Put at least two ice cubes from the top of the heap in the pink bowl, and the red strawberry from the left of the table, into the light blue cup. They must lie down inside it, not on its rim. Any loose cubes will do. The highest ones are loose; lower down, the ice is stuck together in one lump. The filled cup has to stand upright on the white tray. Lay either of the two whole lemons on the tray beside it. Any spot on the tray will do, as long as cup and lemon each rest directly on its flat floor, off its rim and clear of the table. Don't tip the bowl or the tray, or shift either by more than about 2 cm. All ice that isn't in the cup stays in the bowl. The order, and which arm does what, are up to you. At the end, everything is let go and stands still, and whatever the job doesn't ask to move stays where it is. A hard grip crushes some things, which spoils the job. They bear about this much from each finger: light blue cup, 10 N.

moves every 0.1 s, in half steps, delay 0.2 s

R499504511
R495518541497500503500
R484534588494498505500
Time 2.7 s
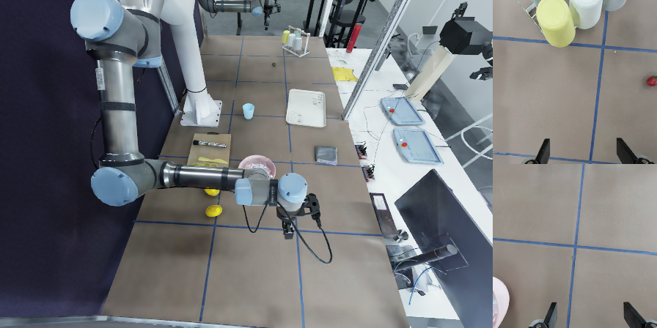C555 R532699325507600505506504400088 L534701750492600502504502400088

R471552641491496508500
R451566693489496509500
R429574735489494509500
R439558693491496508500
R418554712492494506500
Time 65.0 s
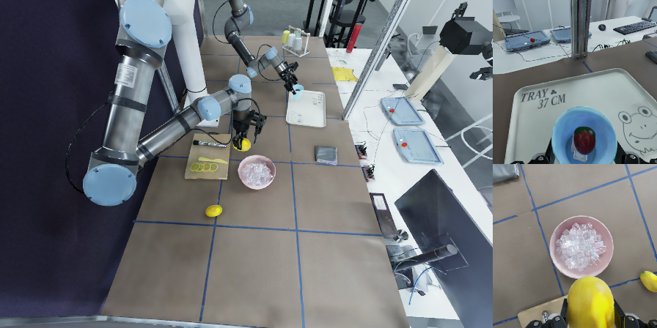C555 R490684412500600499465499406058 L586728572563571469456500410073

L542490535
L522494518
L512498511
L508498506
L504500505
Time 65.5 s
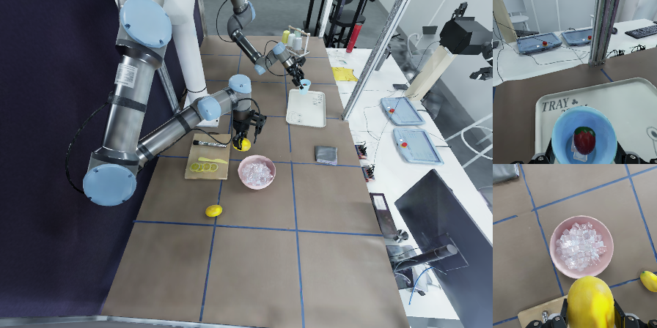C555 R490684412500600499465499406058 L597725581564571471459500409073

hold
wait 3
R504504502
R517516504
R539532509500498500490
R564552518
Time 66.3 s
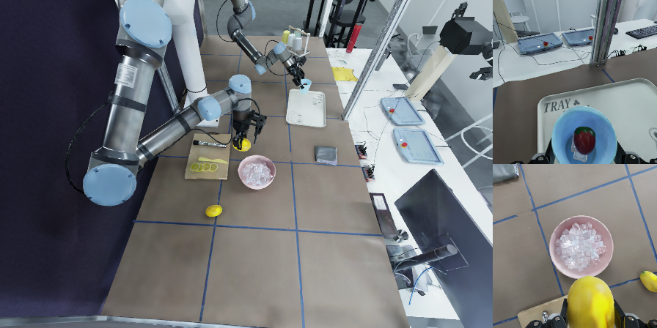C555 R490684411500600499465499406058 L598725581564571471459500409073

R593574527500494500490
R618594540500494500490
R643612554500492500490
R665626571500492500490
R683634590500492500490
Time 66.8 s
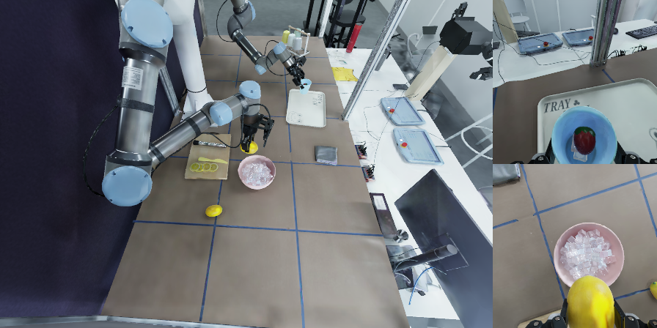C555 R501693414500600499467499406058 L598725581565571472459500409073

R698640612500490500490
R654606593500492500490
R661606611500492500490
R668606631500492500490
R682610661500492500490
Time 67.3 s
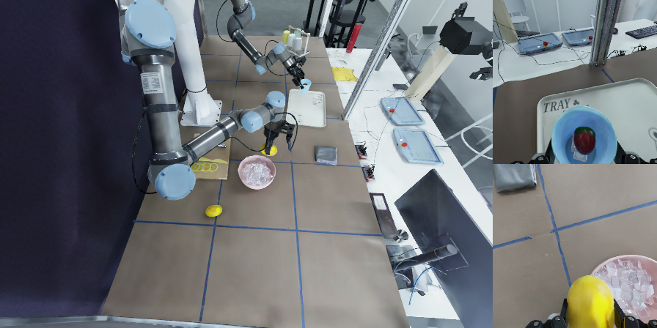C555 R527712427500600499471499404058 L597725581564571471459500409073

R646586636500494500490
R650582657500492500490
R649576678500492500490
R656572706502490499490
R623554671502492499490
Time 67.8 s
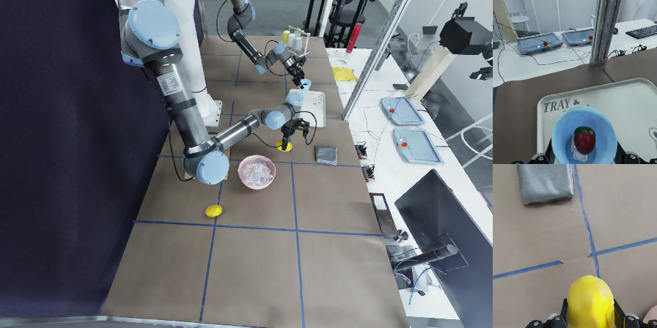C555 R552728449499600499475499403058 L597725581564571472459500409073

R618546688502492499490
R610536700500492500490
R609528721500492500490
R602518737500490500490
R576508686500492500490
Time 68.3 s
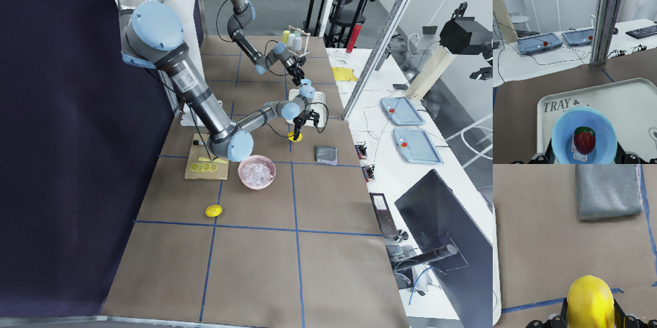C555 R572737477500600499479499402058 L597725581564571471459500409073

R564498685502492499490
R552490680502494499490
R545482683502494499490
R538476681502494499490
R528472666500494500490
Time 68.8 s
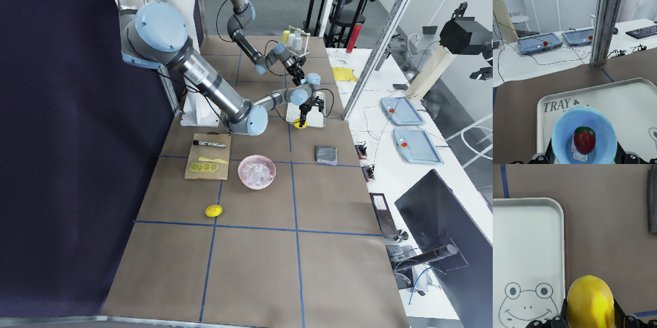C555 R582738504500600499482499402058 L597725581564571471459500409073

R520472644501494502490
R513474616
R506480586
R503484557
R501490536
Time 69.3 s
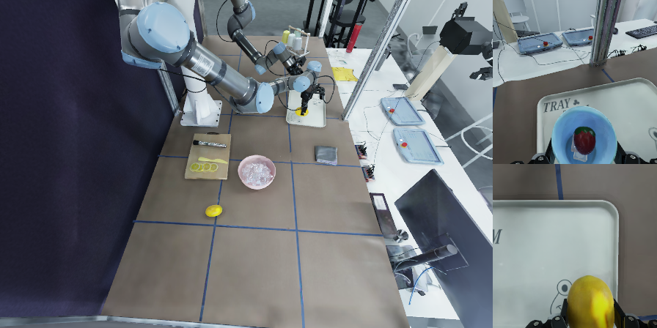C555 R587735526500600499485499401058 L597725581564571471459500409073

R501494520
R500496513
R499496508
R501496507
R499496506
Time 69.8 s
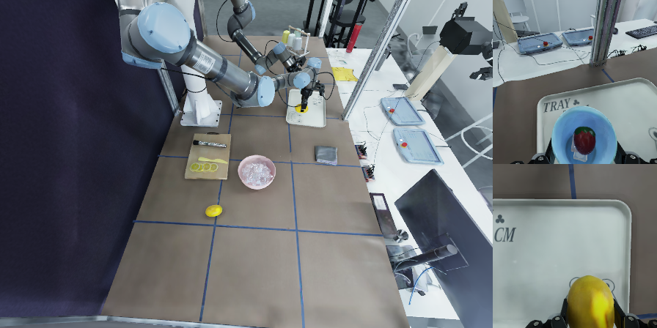C555 R587734531499600499485499401058 L597725581564571471459500409073

R500498503
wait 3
L500510500
L500520500
R502510499 L500532500
R500520497 L500538497
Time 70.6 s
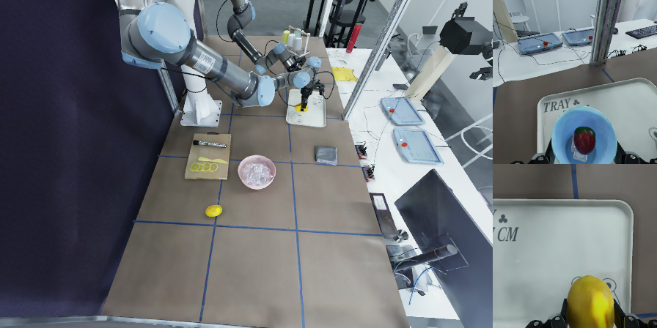C555 R587733532499600500486500401058 L597725582564571472459500409073

R500530497 L498544494
R500536500 L498544494
R501538502 L498546494
R500540500 L498546494
R500540500 L498546494
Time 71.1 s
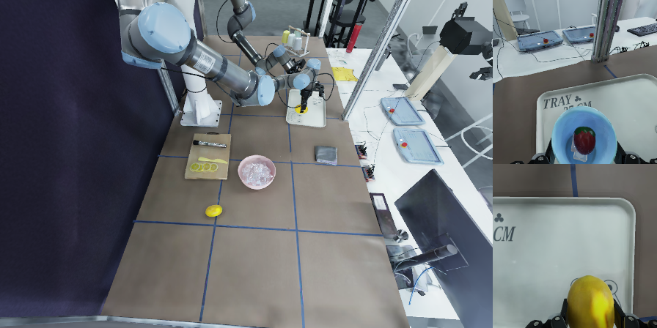C555 R587736532499600500486500401058 L598731582565571472459500409073

R500540500 L496546495
R500536500 L496542495
R500534500 L496538495
R500528500 L496530495
R498522501 L498524494
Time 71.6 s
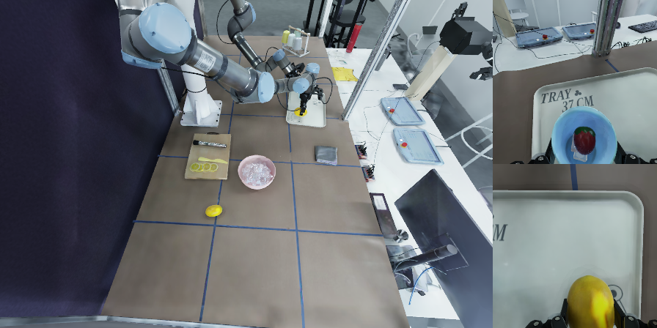C555 R587743532499600500486500401058 L598738582565571472459501409073

R500516503 L496518493
R500510503 L496512493
R501506502500500500522 L495508494500500500515
R500504500500500500522 L496506495500500500515
R500502500500500500522 L496504495500500500515
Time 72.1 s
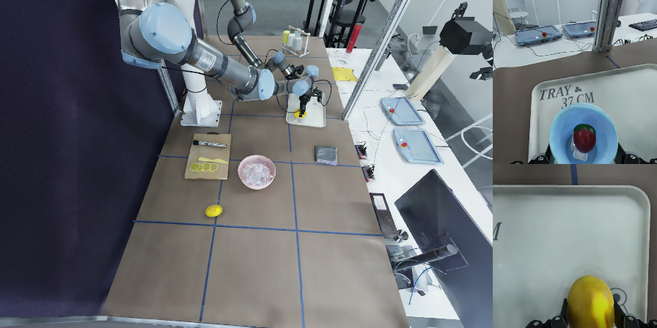C555 R587745532499600500486500401058 L598740582565571472459501409073

R500502500500500500522 L496502495500500500515
R500500500500500500522 L497500497498500501506
R500500500500500500507 L497500497
hold
hold
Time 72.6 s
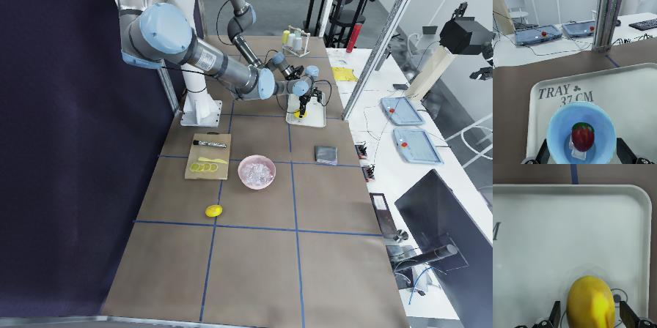C555 R587746532499600500486500401080 L598741582565571472460500409088

hold
hold
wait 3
R499490498 L498490504
R500478497 L492480506
R500468497 L486472509
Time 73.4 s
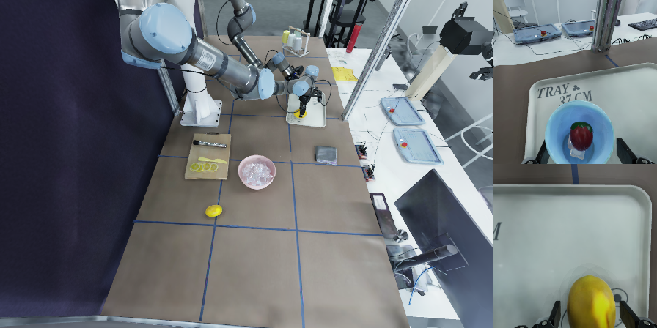C555 R587745532499600500486500401080 L597741581564571471459500409088

R502460496 L483468514
R503456495 L481464515
R503454495 L481464515
R503454495 L481462515
R503452495 L480462514
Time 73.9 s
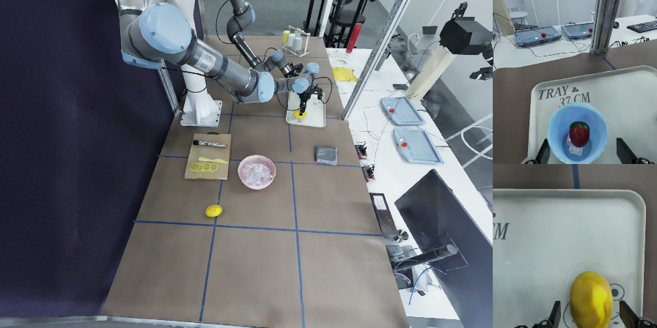C555 R586740533499600500486500401080 L595736582564571471459499409088

R503452495 L480462514
R503452495 L479462515
R503452495 L479462515
R503452495 L479462515
R503454495 L479462515
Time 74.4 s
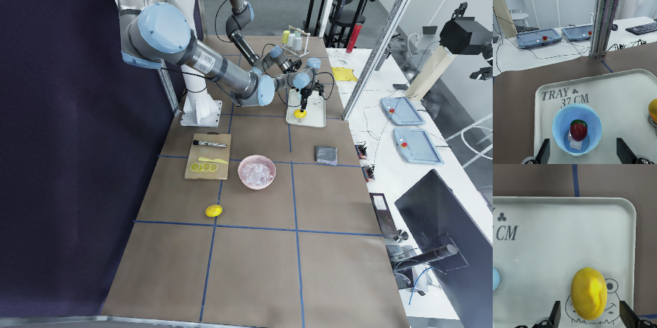C555 R586734533499600500486500401080 L592731583564571471459499409088

R502454496 L480462514
R502454496 L480462514
R502452496 L480462514
R503464495 L485472513
R503474495 L490482510
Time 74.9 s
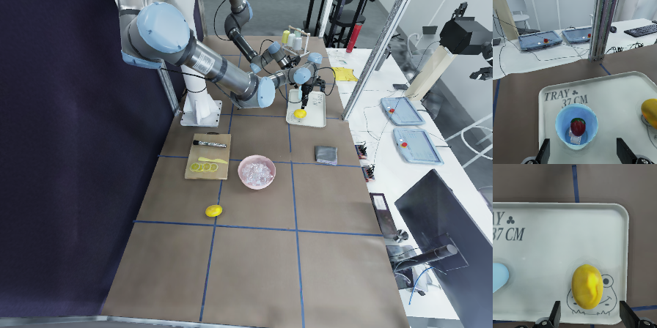C555 R586727533499600500486500401080 L589725584564571471459499409088

R503486495 L495490509
R503492495 L498496507
R503496495 L499500506
R503498495 L501500504
R505500496 L501502504
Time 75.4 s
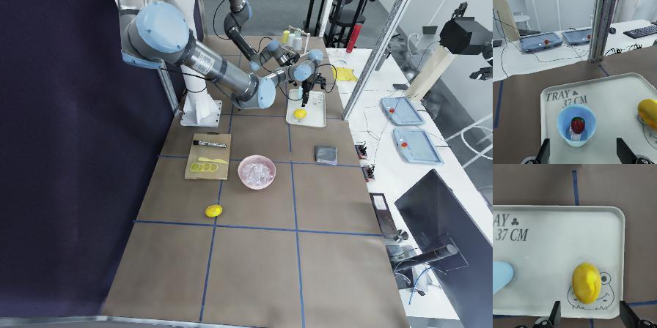C555 R586723533499600500486500401080 L587722585564571471459499409088

R503500497
hold
hold
hold
hold
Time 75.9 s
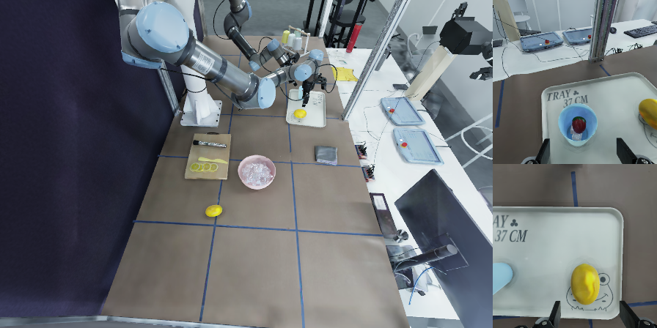C555 R587723532499600500486500401080 L587722586564571471460500409088

hold
hold
hold
hold
hold
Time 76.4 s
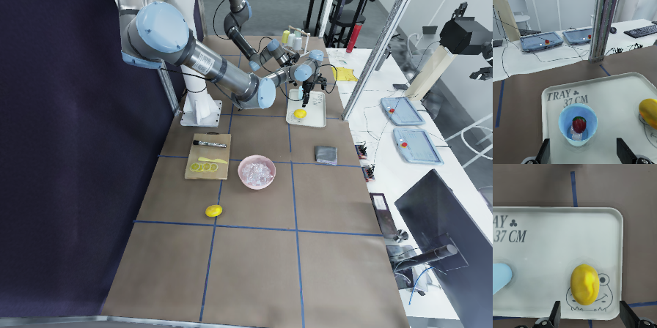C555 R587723532499600500486500401080 L587722586564571471460500409088

hold
hold
hold
hold
hold
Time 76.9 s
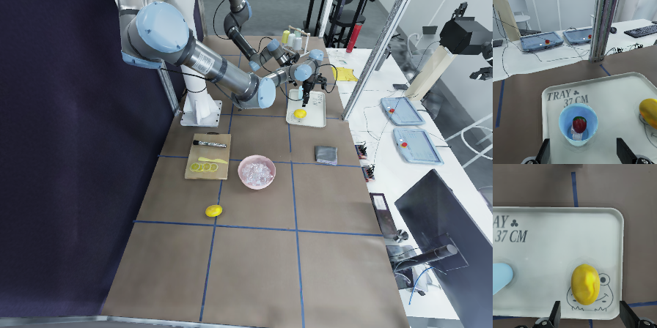C555 R587723532499600500486500401080 L587722586564571471460500409088

hold
hold
hold
hold
hold
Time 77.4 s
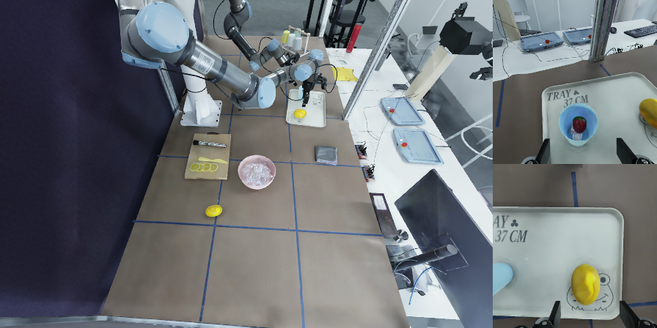C555 R587723532499600500486500401080 L587722586564571471460500409088

done
